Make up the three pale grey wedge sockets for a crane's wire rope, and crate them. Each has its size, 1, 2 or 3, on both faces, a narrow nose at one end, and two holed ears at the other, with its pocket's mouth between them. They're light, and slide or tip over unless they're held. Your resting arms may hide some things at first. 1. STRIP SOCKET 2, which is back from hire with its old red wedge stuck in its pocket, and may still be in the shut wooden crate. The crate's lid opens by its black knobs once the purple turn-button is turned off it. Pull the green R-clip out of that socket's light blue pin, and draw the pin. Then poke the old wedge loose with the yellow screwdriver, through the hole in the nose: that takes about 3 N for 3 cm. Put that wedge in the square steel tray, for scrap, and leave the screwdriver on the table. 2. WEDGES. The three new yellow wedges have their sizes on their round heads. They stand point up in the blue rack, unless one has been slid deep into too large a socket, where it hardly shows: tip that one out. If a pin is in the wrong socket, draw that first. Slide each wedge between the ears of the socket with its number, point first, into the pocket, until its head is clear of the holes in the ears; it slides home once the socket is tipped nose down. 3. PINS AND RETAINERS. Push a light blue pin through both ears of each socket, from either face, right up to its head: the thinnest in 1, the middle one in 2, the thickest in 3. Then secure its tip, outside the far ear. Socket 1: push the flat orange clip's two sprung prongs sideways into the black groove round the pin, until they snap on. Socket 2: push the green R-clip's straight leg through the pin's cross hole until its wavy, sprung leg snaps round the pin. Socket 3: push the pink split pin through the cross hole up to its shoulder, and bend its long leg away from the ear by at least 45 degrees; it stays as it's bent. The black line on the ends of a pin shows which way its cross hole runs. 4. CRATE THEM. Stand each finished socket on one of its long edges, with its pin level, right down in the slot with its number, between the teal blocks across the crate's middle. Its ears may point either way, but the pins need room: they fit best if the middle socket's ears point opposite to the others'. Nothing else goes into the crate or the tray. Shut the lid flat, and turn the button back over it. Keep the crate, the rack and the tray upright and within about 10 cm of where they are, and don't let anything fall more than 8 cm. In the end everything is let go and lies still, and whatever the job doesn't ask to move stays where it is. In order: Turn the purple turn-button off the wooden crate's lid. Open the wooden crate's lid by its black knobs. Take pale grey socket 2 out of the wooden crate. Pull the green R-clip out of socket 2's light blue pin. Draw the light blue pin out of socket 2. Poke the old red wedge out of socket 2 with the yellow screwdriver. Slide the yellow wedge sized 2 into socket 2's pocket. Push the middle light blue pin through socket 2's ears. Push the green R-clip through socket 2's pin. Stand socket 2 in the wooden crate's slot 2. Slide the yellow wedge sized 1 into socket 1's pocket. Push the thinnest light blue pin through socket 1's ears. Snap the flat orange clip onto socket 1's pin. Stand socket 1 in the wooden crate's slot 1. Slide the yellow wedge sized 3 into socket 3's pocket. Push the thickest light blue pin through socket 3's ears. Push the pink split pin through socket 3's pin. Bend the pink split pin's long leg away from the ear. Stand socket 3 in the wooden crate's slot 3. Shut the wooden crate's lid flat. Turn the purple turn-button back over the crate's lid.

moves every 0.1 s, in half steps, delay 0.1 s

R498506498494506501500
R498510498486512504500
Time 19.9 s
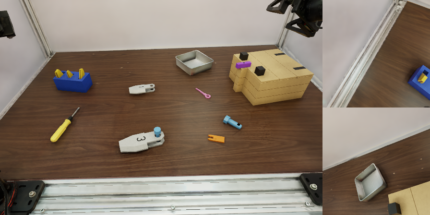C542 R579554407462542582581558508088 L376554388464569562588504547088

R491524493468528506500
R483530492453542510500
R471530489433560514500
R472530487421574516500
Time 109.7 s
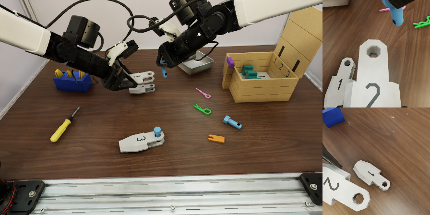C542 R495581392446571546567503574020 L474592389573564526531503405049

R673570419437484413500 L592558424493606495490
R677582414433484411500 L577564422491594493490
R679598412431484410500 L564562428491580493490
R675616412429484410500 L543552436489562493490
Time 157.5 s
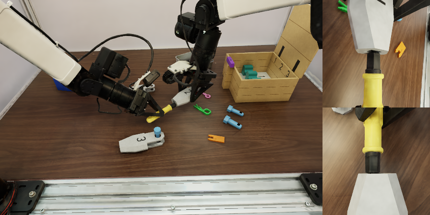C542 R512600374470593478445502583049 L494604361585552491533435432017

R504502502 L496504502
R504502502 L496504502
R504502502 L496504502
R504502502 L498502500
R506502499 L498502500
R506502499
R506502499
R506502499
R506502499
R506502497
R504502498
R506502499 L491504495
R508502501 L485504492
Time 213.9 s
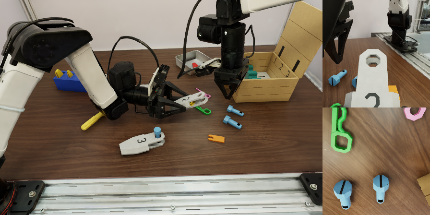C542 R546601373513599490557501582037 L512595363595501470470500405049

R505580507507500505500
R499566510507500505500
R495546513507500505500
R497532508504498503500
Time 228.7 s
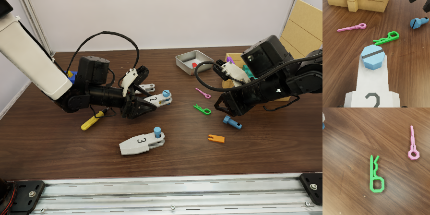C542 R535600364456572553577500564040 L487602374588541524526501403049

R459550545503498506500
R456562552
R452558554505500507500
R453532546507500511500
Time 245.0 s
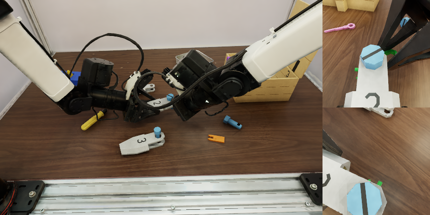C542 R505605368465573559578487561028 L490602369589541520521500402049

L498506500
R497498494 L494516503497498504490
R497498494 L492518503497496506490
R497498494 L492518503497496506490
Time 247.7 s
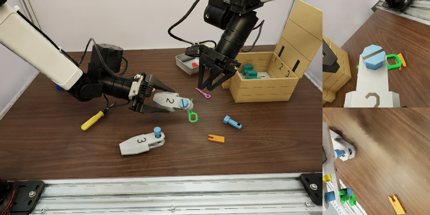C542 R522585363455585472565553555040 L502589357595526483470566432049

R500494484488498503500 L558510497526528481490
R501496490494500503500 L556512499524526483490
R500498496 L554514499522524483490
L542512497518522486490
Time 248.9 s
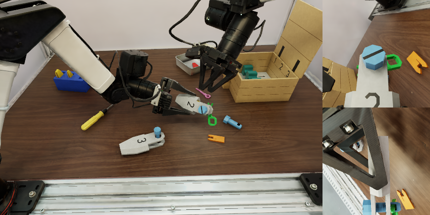C542 R522583360454582466563557552040 L515594359594520473469582451049

L503500492498506498490
L500500496
hold
hold
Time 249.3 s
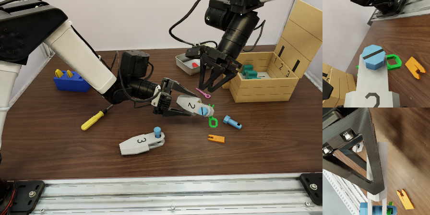C542 R522583360454582466563557552040 L516594358593519470468582452049

hold
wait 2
R495508495
R489514489
R478528487
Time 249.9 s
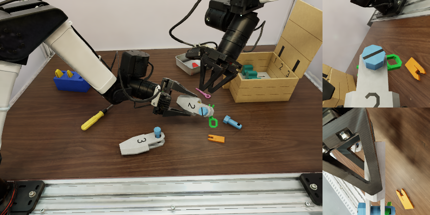C542 R523584360454582466563557552040 L516594358593519470468582452049

R466538482502502502500
R461542479
R463544478
R469530490
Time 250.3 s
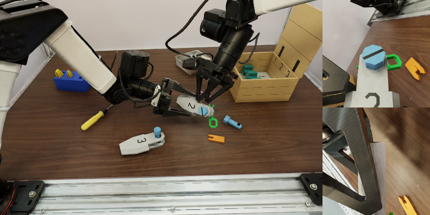C542 R520591356455582465564557551040 L516594358593519470468582452049

R473520497
R478508505
R484504502
R490502499
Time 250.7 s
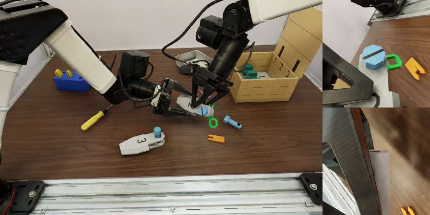C542 R518594355454582467564557552040 L516594358593519470468582452049

R492502497
R494502497
R494502497
R494502497
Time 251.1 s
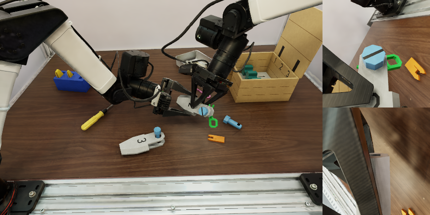C542 R517594355453582467564557552040 L516594358593519470468582452049

R496502497
hold
hold
hold
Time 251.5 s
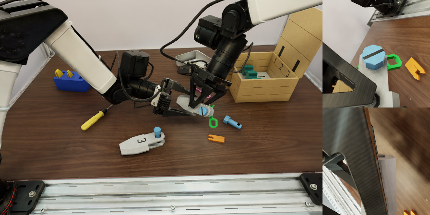C542 R516594355453582467564557552040 L516594358593519470468582452049

R502502502498500498460
R502502502498500498460
R502502502498500498476
R502502502498500498477
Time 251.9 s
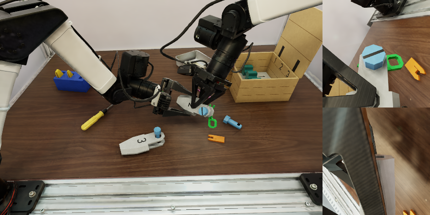C542 R516594355453582468564557552023 L516594358593519469468582452049

R502502502498500498477
R500502502498500498477
L500502500500500500514
L500502500500500500508
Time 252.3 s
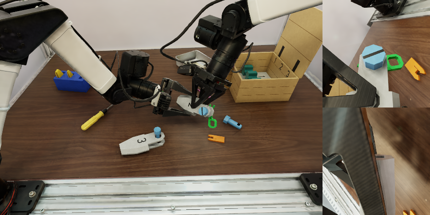C542 R516594355453582468564557552023 L516594358593519469468582452049

L500502500500500500507
R497494504
R497492504
R497492504
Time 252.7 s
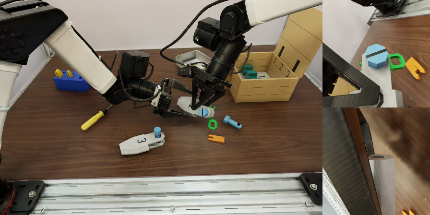C542 R517595355455583466565556551023 L516594358593519470468582452057

R497494504
R497494504 L494500503
R498494502 L491500505500500500500
R498494502 L471496512
R496496500 L453492514
R500494500 L422488525496496502500
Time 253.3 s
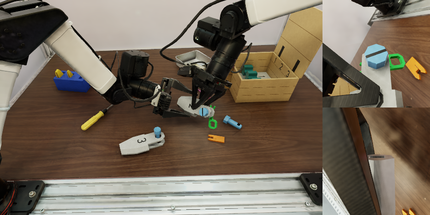C542 R517595355455583466565556551023 L515594358594518470468582452056

R504492500 L401484530495492505500
R532478496506492499490 L388480538481476510500
R555464489510484497490 L384484540466462518500
R595442488519476492490 L372496544447442527500
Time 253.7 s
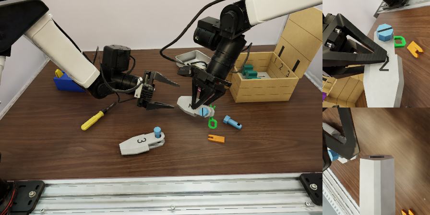C542 R517595355456583466564556552023 L502590365596518478473581448056

R626418489525468491490 L366504557431424532500
R645408497531460488490 L355510566420408538500
R654414506530454484490 L348516573412400541500
R652434526532448478490 L340524574406394542500
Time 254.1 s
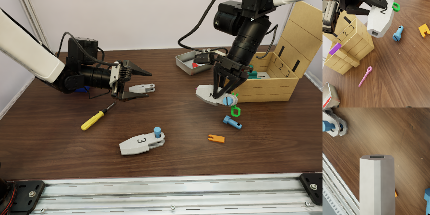C542 R533585357462588472560546565023 L483585375596526506488564424056

R650448542533444476490 L333536569402392542500
R650460556537440475490 L328550561397390545470
R649464569539438475490 L325554555394390543470
R641472580539436475490 L331542555400394542480
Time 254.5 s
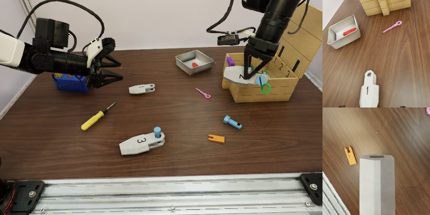C542 R554578367474595483548528583023 L461582389579546539525533409036

R631478587537436475490 L332536546406396540500
R613494601535438474490 L340536529412404537500
R600512613531442474490 L349542520416410534500
R579532623529448474490 L360552509417416532500
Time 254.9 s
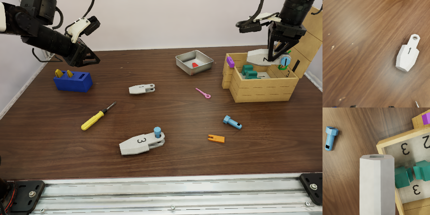C542 R572574383486599498528506596023 L440578403550570551564510424026

R565540635529452476490 L369550502421422530500
R548538627528460481490 L378542495427428527500
R534532619526466485490 L384532492433432526500
R524518582521476487490 L398528488440442523500
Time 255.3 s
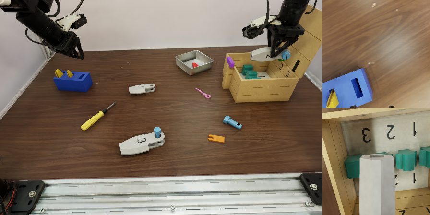C542 R581580401494600506508494599023 L423580411525587542587500450026

R516506552515484490490 L408524487446450521500
R511498527511490493490 L427524477454462518500
R510494515507494495490 L442524471460470515500
R509496511505496495490 L459524461467480512500
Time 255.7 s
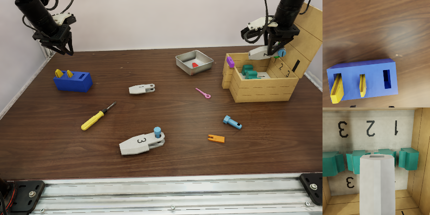C542 R583582408496599511500489599023 L412580416510594532596499472026

R509498509505498495490 L471522461473488509500
R509496509505500495490 L478520464479492507500
R509496509505500495490 L480516470483496506500
R509498507 L481516474485496506500
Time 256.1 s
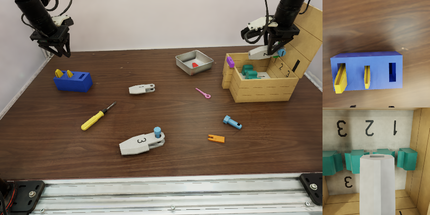C542 R583582408496599512499488599023 L410581414507596526597499477026

R507498505 L481516476485496506500
R504498503 L483514478487498506500
L488512483488498503500
L495506489492500503500
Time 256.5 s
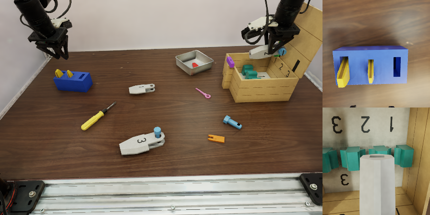C542 R584582409498599514499486599023 L408583412505597522598500478026

L499502494
hold
hold
hold
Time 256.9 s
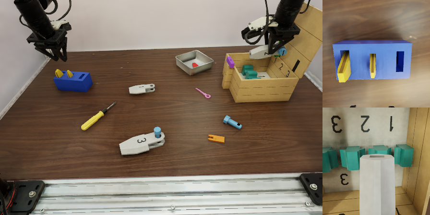C542 R584582409498599514499486599023 L408583411504598519598500479026

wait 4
R500512498497500504490
R500526498493500509490
R498554496486498518490
R495582495479498525490
R491606491473496529490
R487618490470496532490
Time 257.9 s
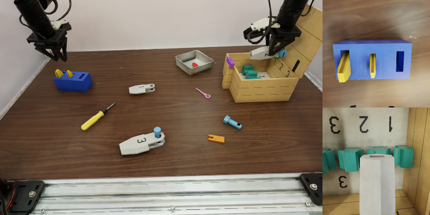C542 R585586410492599512500488599023 L408583411504598519598500479026

R483602490477494527490
R481580490484496520490
R478558489490496515490
R478548489491496511490
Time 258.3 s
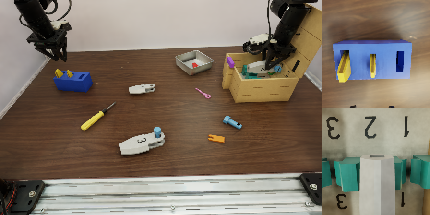C542 R586598410483599503500497600023 L408583411504598519598500479026

R476542489491496509490
R474540485491498507490
R474536481489498507490
R474536483489500507490
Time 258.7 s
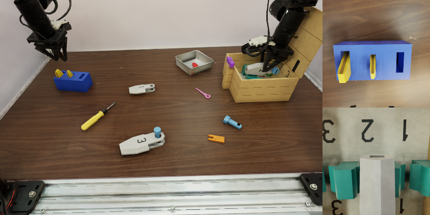C542 R585600411482598504500496600023 L408583411504598519598500479026

R474534485491500505490
R476532485491500505490
R476532485491498505490
R476532485491498505490
R476532487491500505490
R476532487491500505490
R478530489493500505490
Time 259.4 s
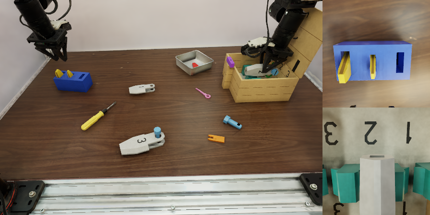C542 R584601410481598503499497600023 L408583411504598520598500479026

R483526490493500505490
R487524492493500505490
R492514499
R498504498
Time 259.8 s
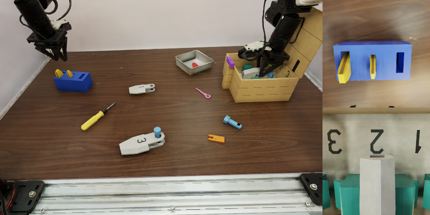C542 R582604409480598500499500600023 L408583411504598520598500479026

R498504498
R498504498
R498504498
R498504498
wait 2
